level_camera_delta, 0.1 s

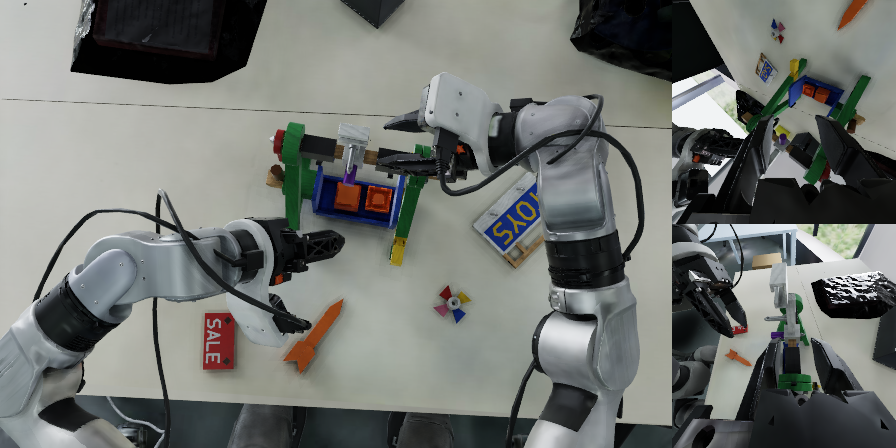R 56 601 230, -85 50 16, 19 2 98, 32. L -19 647 137, 62 73 28, -79 59 17, 44. Camera 834, 0 97 24, 100 0 0

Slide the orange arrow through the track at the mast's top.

R507496499500499500501 L491544462491520528502
